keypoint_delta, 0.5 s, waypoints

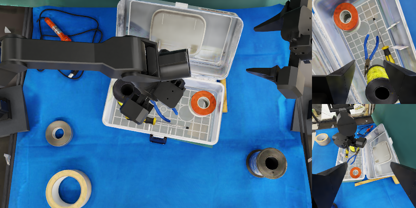R 200 504 223, -73 66 18, 24 -1 97, 86. L 4 699 181, 21 98 -4, -56 9 -82, 54. Camera 812, 0 98 22, 100 0 0

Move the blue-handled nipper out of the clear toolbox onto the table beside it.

R500500500500499501501500500 L531549491447501514475508503
